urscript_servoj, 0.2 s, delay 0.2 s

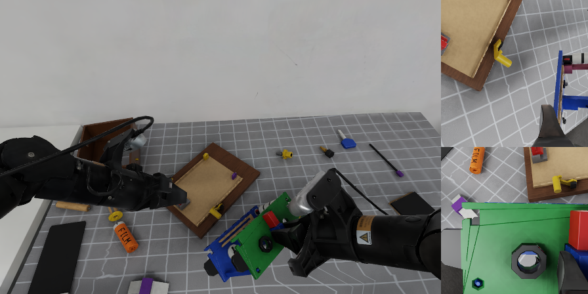R joints 49 62 -32 23 20 -8, 172 -53 192, 33 62 -71, 68 -68 -27, 14. L joints -10 71 -44 -45 55 18, 229 133 216, 22 -64 -74, -24 -77 60, 29. Camera 11 38 597, 66 2 -75, 0 -100 -3
servoj([0.8604, 1.0883, -0.5584, 0.3939, 0.3417, -0.1381]) # right
rq_move(219) # right
servoj([-0.1785, 1.2325, -0.7732, -0.7787, 0.9619, 0.3133]) # left
rq_move(181) # left

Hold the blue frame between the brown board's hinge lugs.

servoj([0.9065, 1.0182, -0.5333, 0.5600, 0.1936, -0.2649]) # right
rq_move(255) # right
servoj([-0.2258, 1.3507, -0.7606, -0.9295, 0.9910, 0.4286]) # left
rq_move(183) # left
